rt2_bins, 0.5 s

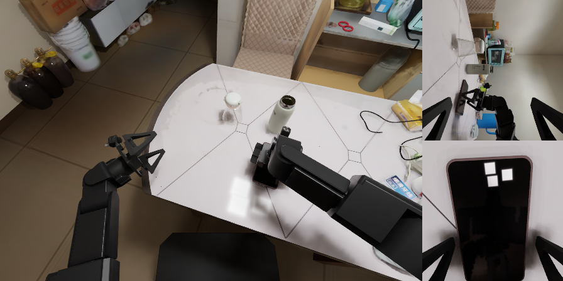R 476 -179 28, 14 -7 -99, -39 -92 1, 99. L 483 186 160, 65 -76 0, 0 0 100, 99. Base. Camera 219 26 633, 51 1 -86, 0 -100 -1

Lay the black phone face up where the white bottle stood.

0 117 124 188 109 80 131 0 128 128 128 128 128 128 0 128 128 128
